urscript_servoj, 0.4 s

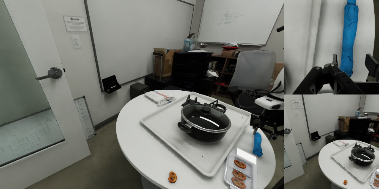R joints -29 39 1 -144 -1 181 -122, 353 -186 78, -2 1 -100, -100 -7 2, 54. Camera 476 533 532, 62 -63 -47, -71 -70 -1
servoj([-0.5005, 0.6881, 0.0106, -2.5143, -0.0093, 3.1559, -2.1319])
rq_move(102)

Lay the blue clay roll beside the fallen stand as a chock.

servoj([-0.5101, 0.7078, 0.0031, -2.5080, -0.0059, 3.1868, -2.1246])
